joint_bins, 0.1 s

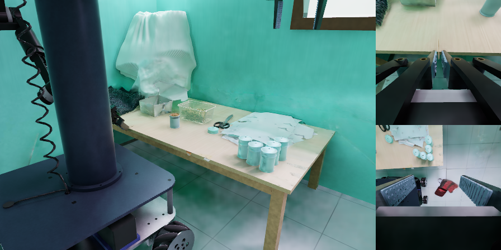R joints 14 -8 -114 94 102 16, 316 -492 444, 3 2 -100, 2 -100 -1, 84. L joints 89 65 -74 49 66 -124, 265 220 13, 70 8 -71, 10 -99 0, 10. Camera -319 -758 452, 67 65 -36, 70 -72 0

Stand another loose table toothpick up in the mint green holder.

128 128 128 128 128 128 255 128 129 129 127 129 128 0
